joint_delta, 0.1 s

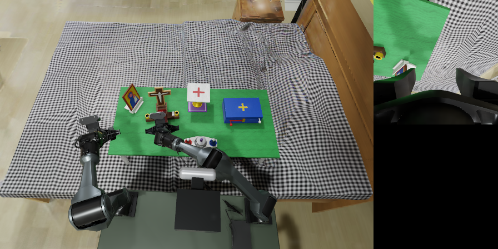R joints 60 144 -118 -39 48 72, 392 157 329, 63 11 -77, -16 99 0, 12. L joints 21 68 -42 2 38 0, 263 399 461, 50 19 -85, -34 94 1, 65. Camera -138 21 1347, 47 1 -88, 5 -100 2

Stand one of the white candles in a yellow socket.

R498456544491489482493 L470527480458513471494
